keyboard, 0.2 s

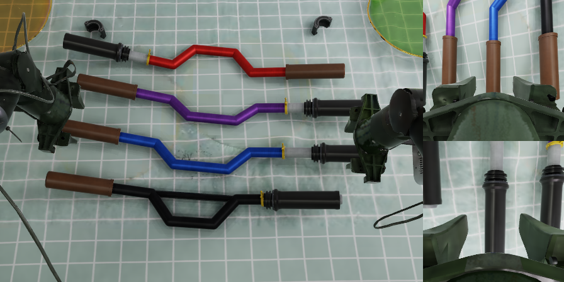R 254 756 348, -11 97 20, 5 -20 98, 59. L -246 764 401, 15 97 18, -13 20 -97, 59. Camera 858, 1 90 43, 100 -1 0

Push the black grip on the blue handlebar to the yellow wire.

R> a1 f12 w3 L> d2 f13 w3
